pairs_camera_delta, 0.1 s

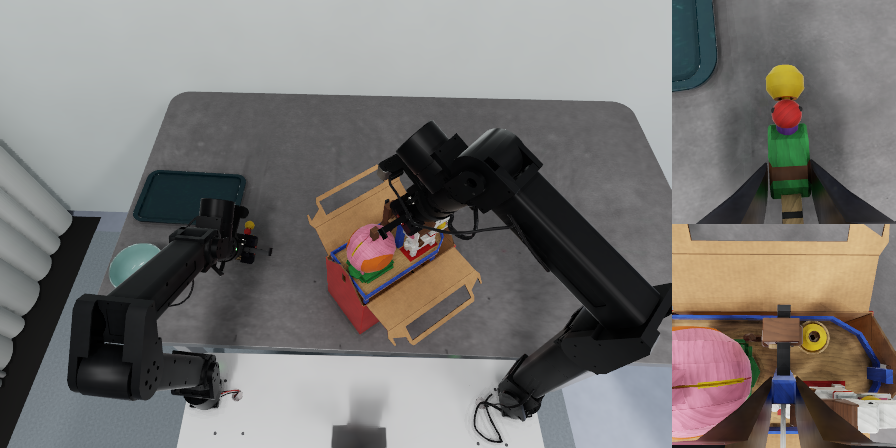R 121 -11 700, -22 20 95, 83 -48 29, 12. L -213 53 936, 10 5 99, 98 17 -11, 23. Camera 872, -1 -53 -85

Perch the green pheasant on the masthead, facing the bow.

R: position x=-2 y=+5 z=+12 rotation rx=+0.8 ry=-0.6 rz=+0.3 grip=-12 | L: grip=-12
